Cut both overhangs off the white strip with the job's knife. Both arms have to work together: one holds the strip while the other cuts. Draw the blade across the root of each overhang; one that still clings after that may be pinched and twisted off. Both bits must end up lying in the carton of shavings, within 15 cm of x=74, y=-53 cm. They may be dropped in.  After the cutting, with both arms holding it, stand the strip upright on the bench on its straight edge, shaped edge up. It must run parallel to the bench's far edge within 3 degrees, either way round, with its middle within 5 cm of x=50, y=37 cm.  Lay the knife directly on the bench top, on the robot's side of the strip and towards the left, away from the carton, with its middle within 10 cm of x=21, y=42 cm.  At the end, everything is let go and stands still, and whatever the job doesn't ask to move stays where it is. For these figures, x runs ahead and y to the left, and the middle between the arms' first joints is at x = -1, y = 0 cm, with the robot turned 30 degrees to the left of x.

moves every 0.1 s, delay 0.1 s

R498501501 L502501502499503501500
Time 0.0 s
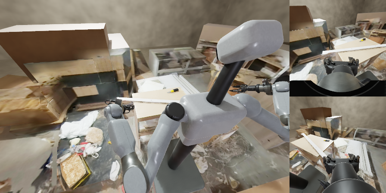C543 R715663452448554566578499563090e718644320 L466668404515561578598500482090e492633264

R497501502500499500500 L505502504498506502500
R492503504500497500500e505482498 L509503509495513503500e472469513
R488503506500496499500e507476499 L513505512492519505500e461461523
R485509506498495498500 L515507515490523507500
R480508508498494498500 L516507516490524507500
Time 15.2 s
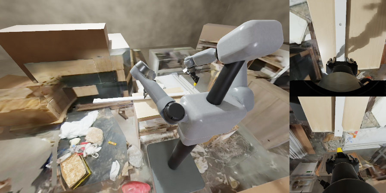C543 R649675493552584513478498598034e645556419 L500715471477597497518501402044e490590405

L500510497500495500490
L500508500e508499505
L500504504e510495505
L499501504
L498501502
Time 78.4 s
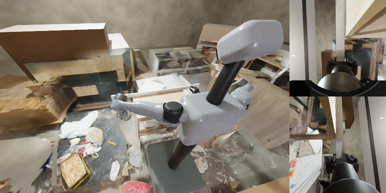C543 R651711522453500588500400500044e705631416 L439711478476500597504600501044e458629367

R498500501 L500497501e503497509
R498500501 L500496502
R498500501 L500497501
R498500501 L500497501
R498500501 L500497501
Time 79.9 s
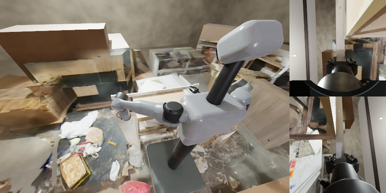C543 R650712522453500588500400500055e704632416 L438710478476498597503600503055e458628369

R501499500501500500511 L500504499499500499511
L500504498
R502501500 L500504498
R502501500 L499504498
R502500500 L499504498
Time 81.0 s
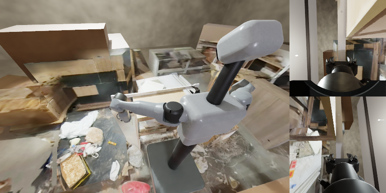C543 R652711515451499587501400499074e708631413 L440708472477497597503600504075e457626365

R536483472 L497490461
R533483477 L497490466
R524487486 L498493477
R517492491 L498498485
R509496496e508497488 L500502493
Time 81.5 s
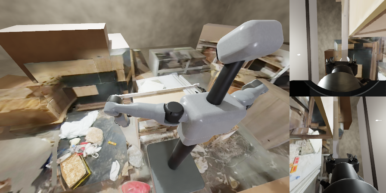C543 R663704504452499588500400499074e717624402 L439702457477497597503600504075e453620352

R506499498e505499492 L499504495
R505500499 L500505497
R504502498 L499505497
R503501499 L499505497
R503501499 L499505497
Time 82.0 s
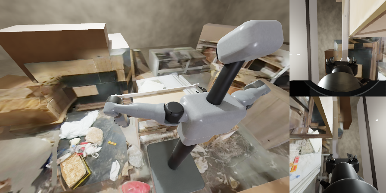C543 R664704504452499588500400499074e718624400 L439702456477497597503600504075e452619351

R503501499 L499505497
R503501499 L499505497
R503500499 L500504497
R503500499 L500502498
R502500500
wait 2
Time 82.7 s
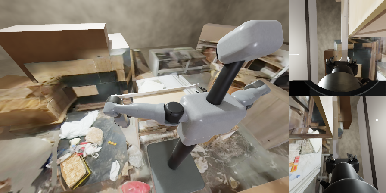C543 R665704503452499588500400499074e718624400 L438703455477498597503600503075e452619351

hold
hold
hold
hold
hold
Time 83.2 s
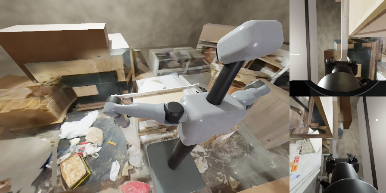C543 R665704503452499588500400499074e718624400 L438703455477498597503600503075e452619351

hold
hold
hold
hold
hold
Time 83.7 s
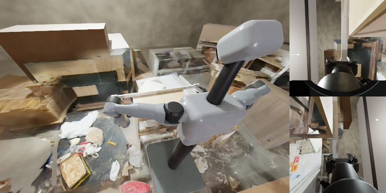C543 R665704503452499588500400499074e719624399 L438703455477498597503600503075e452619351

done
